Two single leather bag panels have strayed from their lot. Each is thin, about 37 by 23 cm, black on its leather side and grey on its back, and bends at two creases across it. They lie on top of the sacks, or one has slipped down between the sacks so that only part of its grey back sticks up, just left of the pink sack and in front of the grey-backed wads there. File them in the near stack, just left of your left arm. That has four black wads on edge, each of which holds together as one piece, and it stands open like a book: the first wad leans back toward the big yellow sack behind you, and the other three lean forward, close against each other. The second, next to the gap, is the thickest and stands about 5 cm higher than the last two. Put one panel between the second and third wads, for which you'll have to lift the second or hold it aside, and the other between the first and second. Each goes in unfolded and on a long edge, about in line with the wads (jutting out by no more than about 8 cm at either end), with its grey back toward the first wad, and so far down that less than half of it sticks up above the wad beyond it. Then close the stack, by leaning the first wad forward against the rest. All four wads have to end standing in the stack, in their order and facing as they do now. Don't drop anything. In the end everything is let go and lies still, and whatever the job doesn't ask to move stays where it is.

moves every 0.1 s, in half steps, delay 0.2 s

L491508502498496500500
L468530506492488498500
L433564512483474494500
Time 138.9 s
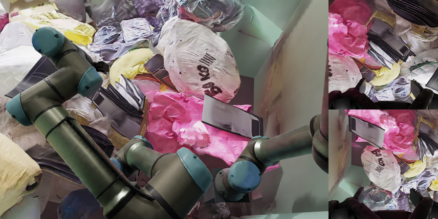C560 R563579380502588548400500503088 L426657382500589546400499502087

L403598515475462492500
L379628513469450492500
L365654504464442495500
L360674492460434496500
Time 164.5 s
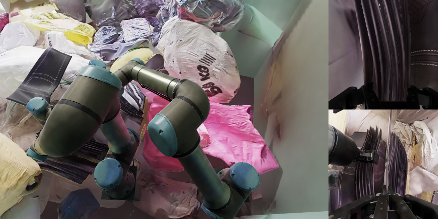C560 R391726364458583464525549584003 L359749343490599492457488411054

R474522498498502501497
R476522498
R475524500
R476522498498500501497
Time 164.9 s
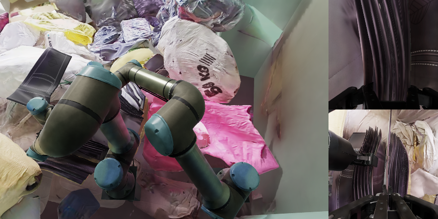C560 R388729363457583463525550583003 L359749343490599492457488411054

R482516498
R482516498
R480518499
R474522498498500500497
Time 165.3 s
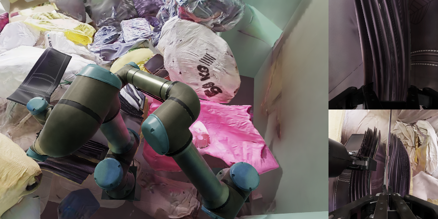C560 R384733363457582462525551582003 L359749343490599492457488411054

R474522498
R474524498496500501497
R476524498
R482516500
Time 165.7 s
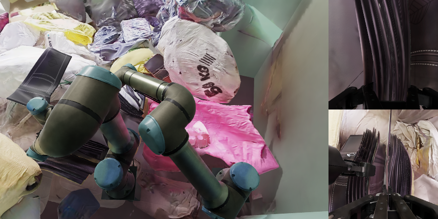C560 R380737363457582462525552582003 L359749343490599492457488411054

R487518495498500501497
R491524494
R490532491496498501497
R490534489
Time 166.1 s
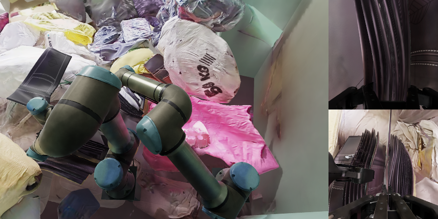C560 R377740363456581460524553581003 L359749343490599492457488411054

R492528492496498501497
R492526492
R492528492496498501497
R490532491496498501497
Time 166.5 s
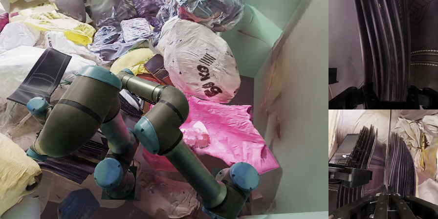C560 R375745361456580458523555580003 L359749343490599492457488411054

R490532489
R492526492496498501497
R493518494
R495512497
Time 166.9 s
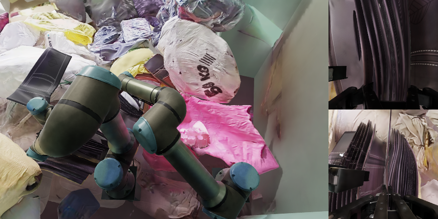C560 R374751360456578456522557579003 L359749343490599492457488411054

R497512497
R497512497
R495512495
R495510495498500501497
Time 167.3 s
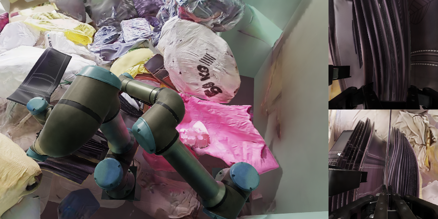C560 R373753360456578455522558579003 L359749343490599492457488411054

R497506497498500501518
R500500500498500501518
R506490510500500500518
R511480515500500500506
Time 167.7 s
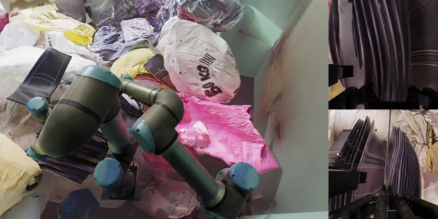C560 R372754359456577454521559578010 L359749343490599492457488411054

R519454530
R525432541
R534408556
R538398563
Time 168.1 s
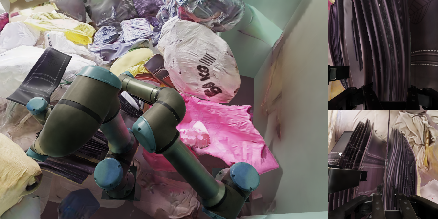C560 R374750362456577454522559578022 L359749343490599492457488411054

R561400552504500501500
R581408539508498502500
R599416525510498502500
R599416527510498502500
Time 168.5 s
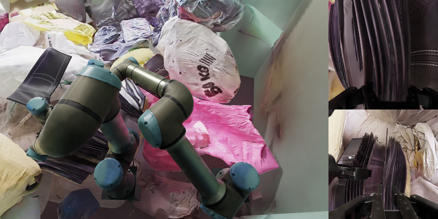C560 R383733372456577455521558579022 L359749343490599492457488411054

R599418525510498502500
R599416525510498502500
R599418525510498502540
R599418525510498502540
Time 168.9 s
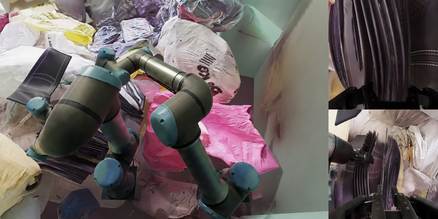C560 R401719376455579459519554582022 L359749343490599492457488411054

R599418525510498502540
R599418525510498502540
R599416525510498502539
R599418525510496502526
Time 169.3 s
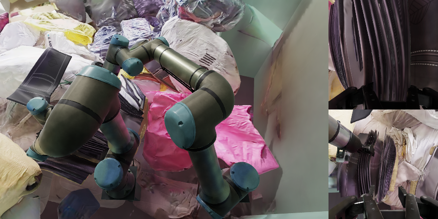C560 R418704380455581463517549585055 L359749343490599492457488411054

R599418523510498502514
R599418525510498500500
R599420523510498500500
R597420524510498502500
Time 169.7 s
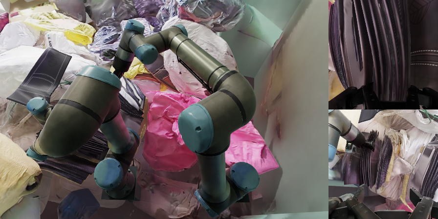C560 R436689385454583467515544589087 L359749343490599492457488411054

R599418525510498502500
R599418525510498502500
R599418525510496502500
R597416524510498502500
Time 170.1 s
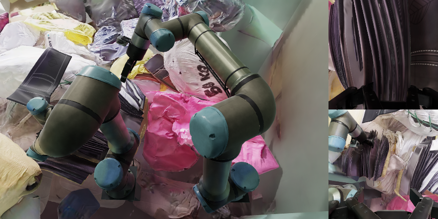C560 R454675389454584471514539591087 L359749343490599492457488411054

R597418524510498502500
R599416525510498502500
R599418523510498502500
R599418523510498502500
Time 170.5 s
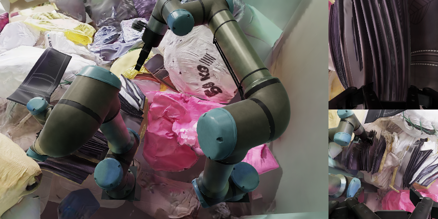C560 R472660394453585475512534593087 L359749343490599492457488411054

R563448513508498502500
R527476507
hold
hold
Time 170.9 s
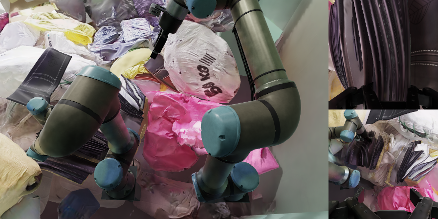C560 R486648397452585479510529595087 L359749343490599492457488411054

hold
L504504509496500501490
L506510518491500504490
L506514524484500506490
L506514526484500506490
L506514524484500506490
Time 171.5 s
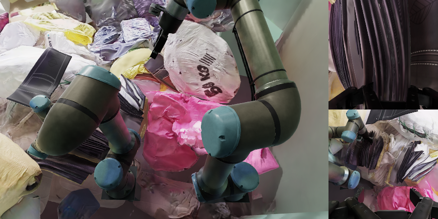C560 R486648397452585479510529595087 L360750345489599488456484411054

L507514522484500504490
L507516520484498504490
L507516520483498504490
L507510514489498503516
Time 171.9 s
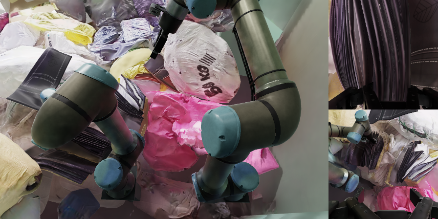C560 R486648397452585479510529595087 L361753349485596478457474414054

L504504507494500500516
L505490503500500498516
L505480505500500500512
L510438519
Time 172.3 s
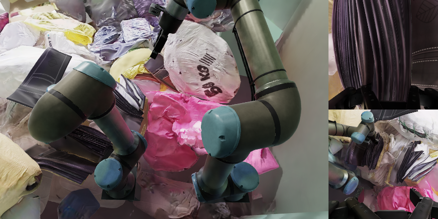C560 R486648397452585479510529595087 L362754351483595472458467415064

L516404529
L537380526
L557386512
L538410528504492507467
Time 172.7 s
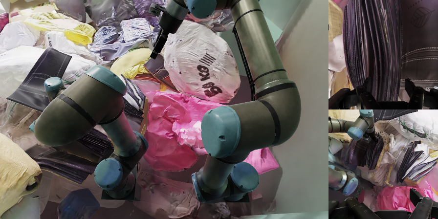C560 R486648397452585479510529595087 L364742355483595472457468416070

L507428553509486515467
L484444572512482519467
L485444570509484521485
L485446570509484521500
